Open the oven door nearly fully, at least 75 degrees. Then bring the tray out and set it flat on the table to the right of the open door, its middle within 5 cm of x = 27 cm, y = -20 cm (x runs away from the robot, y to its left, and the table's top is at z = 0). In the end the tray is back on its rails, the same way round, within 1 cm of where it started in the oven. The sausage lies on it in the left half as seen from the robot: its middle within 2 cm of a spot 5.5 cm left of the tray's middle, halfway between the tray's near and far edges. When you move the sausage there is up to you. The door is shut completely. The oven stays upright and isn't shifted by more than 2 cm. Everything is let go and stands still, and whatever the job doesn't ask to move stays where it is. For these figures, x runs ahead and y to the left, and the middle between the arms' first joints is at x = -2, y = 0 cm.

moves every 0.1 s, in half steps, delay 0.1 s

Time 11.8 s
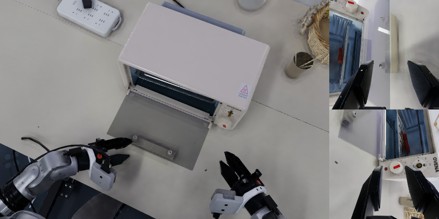C571 R531677283455533583519412544031e538674204 L477694293584543532479581446048e404673248

R471502518 L430460531515498494495
R465504523 L431460537515498494493
R454508529 L436460546513498495500
R446510536 L439460555513498495500
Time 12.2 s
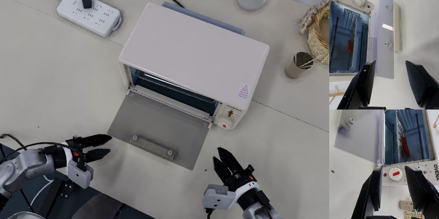C571 R527677286455532583520412544031e537675206 L466689296585539536481585451041e399665245

R439510539 L438460563512496496500
R460510526 L457470546510496497500
R456510528 L461472541508496498500
R446510534 L463472540508496498500
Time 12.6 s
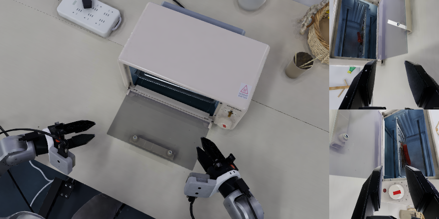C571 R518678291455532583520412544031e534679211 L457684303585536538483588456040e397661249

R437508539 L462472543508496498500
R440512546 L473480530505496497500
R444514553 L484486517504496498500
R454514550 L492490511
